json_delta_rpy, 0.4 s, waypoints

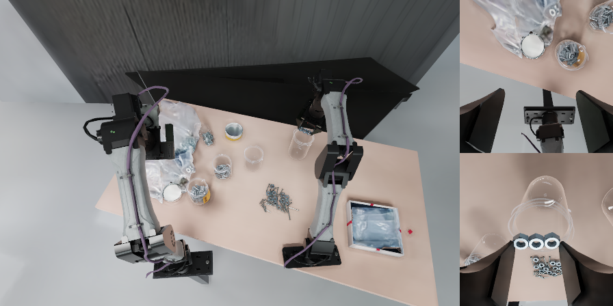R 454 -275 179, 25 -6 -97, -58 -81 -10, 52. L 271 269 326, 48 -1 -88, -2 -100 0, 87. Camera -125 49 954, 53 -1 -85, -5 -100 -2

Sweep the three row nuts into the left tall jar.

{"right": {"position": {"x": 1.6, "y": -0.4, "z": 3.3}, "rotation": {"roll": 1.7, "pitch": -0.5, "yaw": 0.6}, "grip": 0.12}, "left": {"position": {"x": -0.1, "y": -0.1, "z": 0.1}}}
